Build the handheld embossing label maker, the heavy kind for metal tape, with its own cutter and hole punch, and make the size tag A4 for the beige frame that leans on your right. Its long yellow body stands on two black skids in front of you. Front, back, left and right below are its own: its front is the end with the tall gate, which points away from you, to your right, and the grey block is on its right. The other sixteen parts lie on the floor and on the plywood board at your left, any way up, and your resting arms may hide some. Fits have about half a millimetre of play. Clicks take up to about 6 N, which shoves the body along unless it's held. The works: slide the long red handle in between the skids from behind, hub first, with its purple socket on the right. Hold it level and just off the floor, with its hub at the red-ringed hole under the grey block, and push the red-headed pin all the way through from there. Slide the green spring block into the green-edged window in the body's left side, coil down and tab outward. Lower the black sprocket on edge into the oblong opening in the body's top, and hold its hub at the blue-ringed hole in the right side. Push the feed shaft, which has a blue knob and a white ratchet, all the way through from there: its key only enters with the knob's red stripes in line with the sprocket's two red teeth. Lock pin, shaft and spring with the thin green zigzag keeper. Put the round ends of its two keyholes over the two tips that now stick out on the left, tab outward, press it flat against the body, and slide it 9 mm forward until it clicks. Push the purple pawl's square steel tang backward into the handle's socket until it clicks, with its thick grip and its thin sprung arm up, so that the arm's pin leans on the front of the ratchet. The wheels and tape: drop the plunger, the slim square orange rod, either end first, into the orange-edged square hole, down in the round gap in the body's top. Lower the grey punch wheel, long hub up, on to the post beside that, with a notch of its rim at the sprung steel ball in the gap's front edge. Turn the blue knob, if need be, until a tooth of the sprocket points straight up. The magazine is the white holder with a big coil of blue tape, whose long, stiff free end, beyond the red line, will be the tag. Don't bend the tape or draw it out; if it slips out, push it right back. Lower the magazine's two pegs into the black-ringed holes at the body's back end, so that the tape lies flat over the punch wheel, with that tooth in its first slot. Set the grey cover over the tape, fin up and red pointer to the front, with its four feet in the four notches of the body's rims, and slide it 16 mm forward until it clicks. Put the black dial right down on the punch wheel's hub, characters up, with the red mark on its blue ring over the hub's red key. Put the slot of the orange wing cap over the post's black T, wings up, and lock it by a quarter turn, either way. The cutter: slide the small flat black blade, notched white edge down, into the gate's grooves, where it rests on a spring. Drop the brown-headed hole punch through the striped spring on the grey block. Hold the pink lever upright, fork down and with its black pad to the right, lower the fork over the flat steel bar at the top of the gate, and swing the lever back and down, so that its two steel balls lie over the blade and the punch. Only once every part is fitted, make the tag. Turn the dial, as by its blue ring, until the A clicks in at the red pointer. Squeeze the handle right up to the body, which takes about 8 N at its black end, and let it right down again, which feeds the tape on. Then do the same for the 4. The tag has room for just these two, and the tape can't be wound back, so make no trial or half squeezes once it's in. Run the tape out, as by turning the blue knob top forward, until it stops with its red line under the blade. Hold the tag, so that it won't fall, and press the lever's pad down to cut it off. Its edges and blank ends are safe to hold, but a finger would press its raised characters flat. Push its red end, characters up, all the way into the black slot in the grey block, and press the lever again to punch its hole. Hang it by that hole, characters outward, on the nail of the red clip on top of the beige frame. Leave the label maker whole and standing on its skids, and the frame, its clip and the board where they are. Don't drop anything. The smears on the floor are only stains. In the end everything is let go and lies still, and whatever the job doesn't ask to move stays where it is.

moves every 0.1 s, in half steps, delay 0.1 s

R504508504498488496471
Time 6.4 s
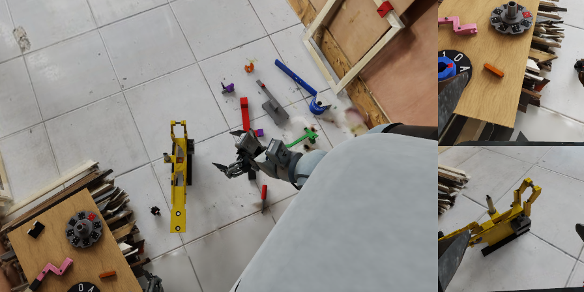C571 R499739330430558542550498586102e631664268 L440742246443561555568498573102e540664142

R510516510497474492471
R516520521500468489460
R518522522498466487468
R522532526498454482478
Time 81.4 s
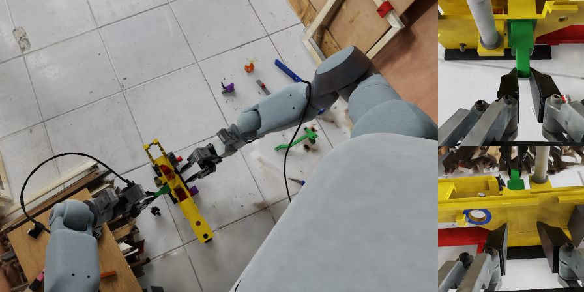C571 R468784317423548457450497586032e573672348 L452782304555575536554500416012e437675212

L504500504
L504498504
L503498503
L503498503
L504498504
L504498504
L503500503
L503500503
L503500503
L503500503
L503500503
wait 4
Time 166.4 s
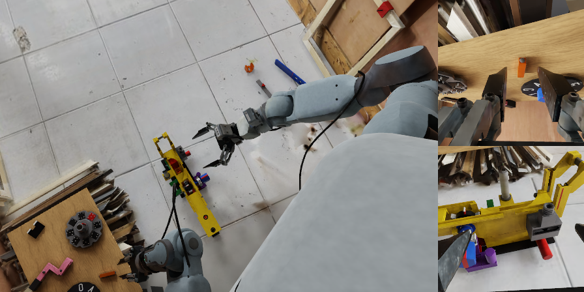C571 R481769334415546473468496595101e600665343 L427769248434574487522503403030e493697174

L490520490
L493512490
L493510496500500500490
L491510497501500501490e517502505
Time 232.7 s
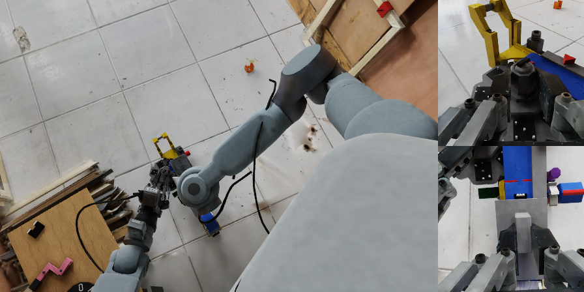C571 R478771303493599515585498553014e554671349 L461769323521533592598500478022e436675196

R492500514 L508498500e508508491
R493500513 L508498500e508508491
R493500513 L508498500
R493500513 L508498500
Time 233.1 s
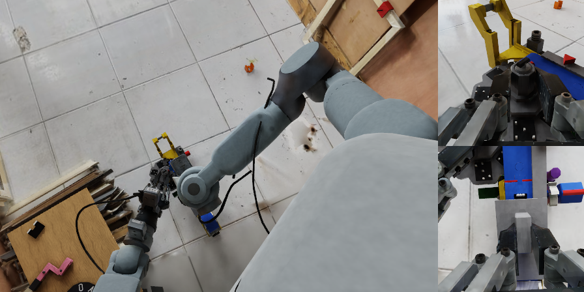C571 R478771303493599515585498553014e553670350 L461769323521533592598500478022e437675195

R493500513 L508498500
R493500513 L508498500
R492500514 L508498500
R492500514 L508498500
R493498510 L507500498
R495498506 L506500500
R496498504 L506500500
R496498502501500501490 L506500500
R499498504e490486510 L504500498
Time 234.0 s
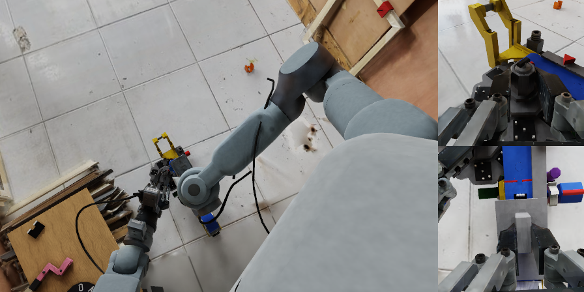C571 R478771303493598516585498553014e552670350 L461769323521533592598500478022e437675195

R499500507e489484512
R500500511 L503502500
R502500513 Le510508490
R500500511 L501502499e511510488
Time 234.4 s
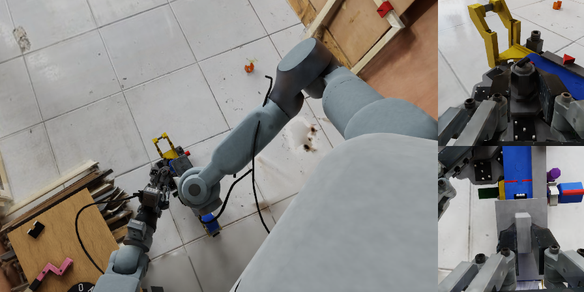C571 R479771303492598515585499553014e551668351 L461768323522533592597500477022e437676195

R500502511
R499500510e492488509
R495498509501500501490e490486510
R492498509
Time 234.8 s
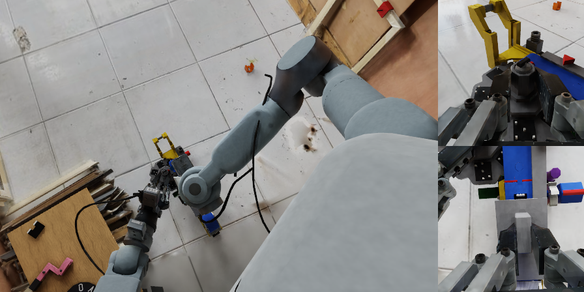C571 R479771303492599515585499553014e551667352 L461768323521533592597500477022e438677194

R490498507500500503490
R491498513
R488498519501502501490
R489498517e489490506
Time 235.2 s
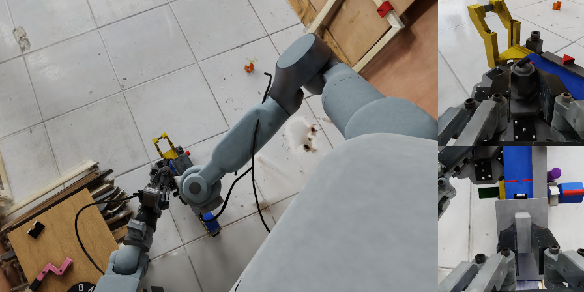C571 R479771303492599514584499554014e550666352 L461769323521533592597500477022e439677194

R489498517e489490506 Le507506493
R489498517 Le507506493
R489498517
R489498517
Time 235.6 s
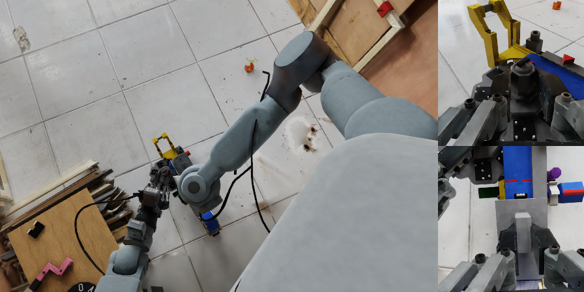C571 R479771303492599514585499553014e549666353 L461769323521533592597500477022e439677193

R489498517
R489498517
R489498517
R491498513 L500500500
R492498509503502500490
R493498504 L499500501
R493498502503500500490
R496498504e483492503 L497498500
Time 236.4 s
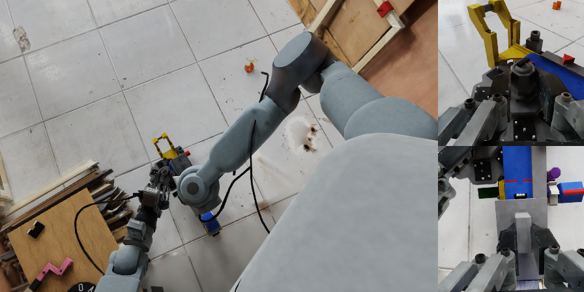C571 R479771303493599515585498553014e548665353 L461769323522533592597500477022e439677193

R499500507503500500490e485488505
R499500510 L496498502
R500502511 L496498502
R500502511 L496498502e507504493
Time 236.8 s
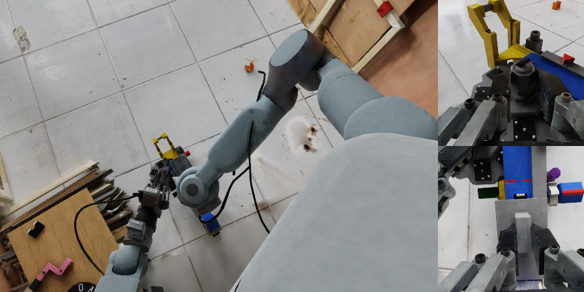C571 R479771303493599515585498553014e547664353 L461769323522533592597500477022e439678193

R500502511 L494498503e507506493
R498500511 L494498503
R496498510e493488507 L494498503
R492498509500502503490e490486507 L494498503
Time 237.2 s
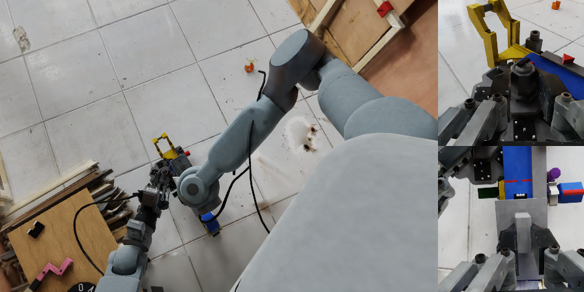C571 R479771303493599515585498553014e547664354 L461769323522533592597499477022e440678192

R490498507 L494498503
R491498513 L494498503
R489498520503500500490 L496498502
R489498517 L496498502
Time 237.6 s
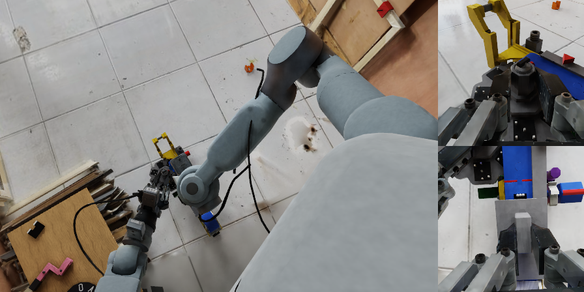C571 R479771304493599514584498554014e546663354 L461769323522533592597499477022e440678192

R489500517 L496498502
R491498516
R491498516
R491498516
R491498516
R491498516
R491498516
R492498512
R493498507502500504490 L500498500
R496498504
R497496500499500504490 L500500500
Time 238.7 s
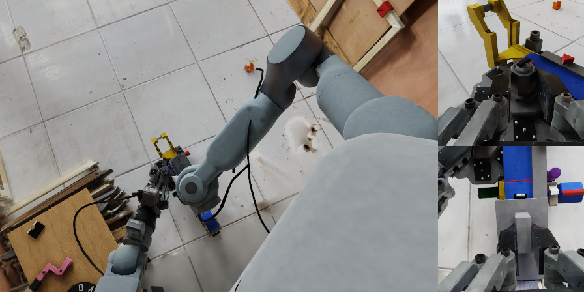C571 R478771304493599515584498554014e546662354 L461769323522533592597499477022e440678192

R497498503 L500500500
R497500506 L501500501
R500500508503502500490 L500502500
R502500510e492492503
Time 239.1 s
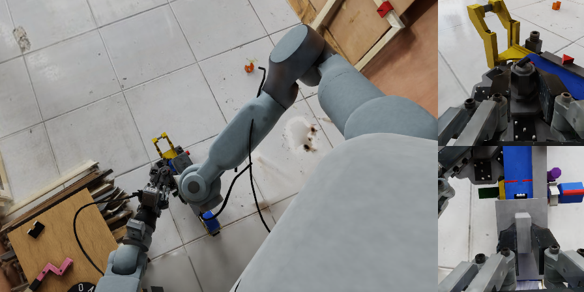C571 R479771304492599514584499554014e546662355 L461768323522533592597499477022e440678192

R502500510e496490504
R500500511500500500490
R497500509 Le508506491
R495498509500500503490 Le508506491
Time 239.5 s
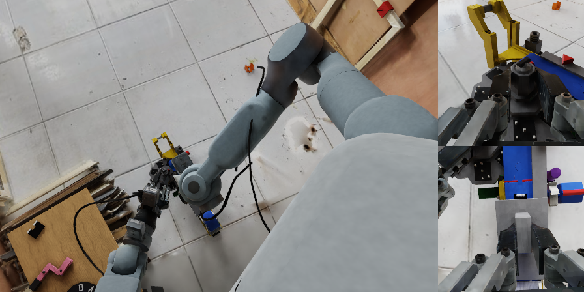C571 R479771304492599514584500554014e546661355 L461768323522533592597500477022e440678192

R493498507
R490498507
R489498512
R489498517
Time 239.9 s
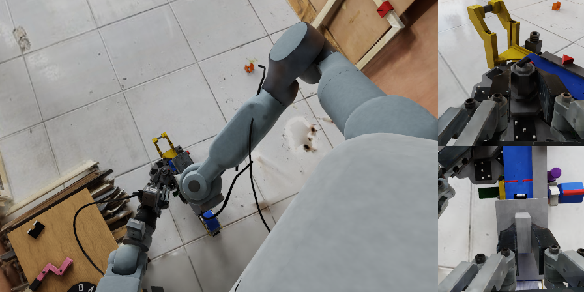C571 R479771304491599513584500554014e546661356 L461768323522533592597500477022e441679192

R489498517
R491498516
R489498514
R489498514
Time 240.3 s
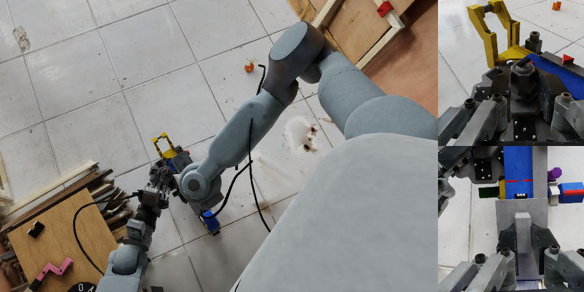C571 R479771304491599513584500555014e546661355 L461768323522533592597500477022e441679191

R489498514
R491498516
R491498516
R489498514
R490498510504502498490 L501500499
R492498506506502497490
R492498503 L503498500
R494498500504500498490 L504498501
R496498502 L504498501
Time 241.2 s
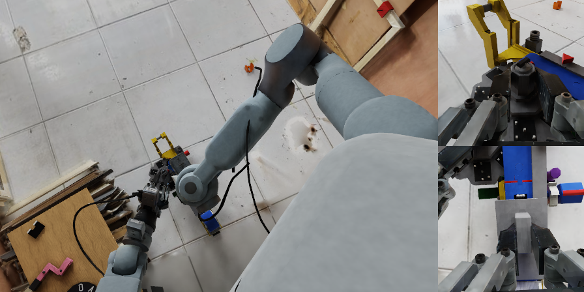C571 R478771304494599515584497554014e544661355 L460769323522533592597500477022e441679191

R497498506 L506496500
R499500507501500499490e489490503 L507496501
R500500508e487490505 L507496501
R499500510 L507496501
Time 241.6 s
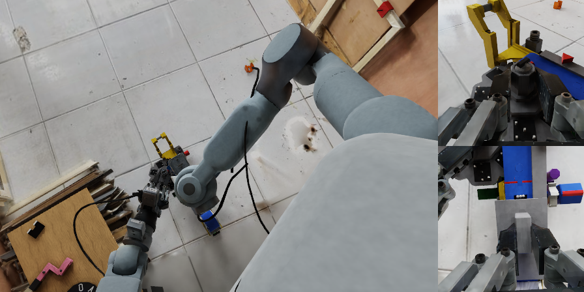C571 R478771304494599516584496554014e543661355 L460769323521534592597500478022e441679191

R500502508 L507496501
R499500507500502503490 L507496501
R496498504 L507496501
R494498503 L507496501
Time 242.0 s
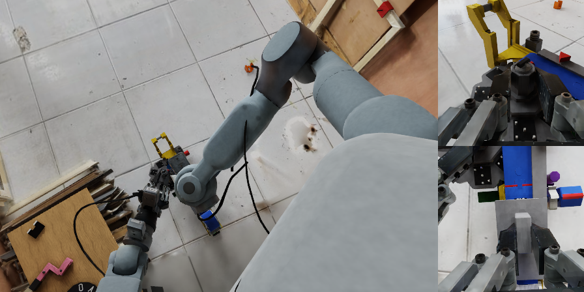C571 R478771305493599516584497554014e542660355 L461769323521534592597500478022e441679191

R492496500 L507496501e508506494
R492498506 L506496503e508506494
R492498512 L504498501
R492498512e492490503 L504498501
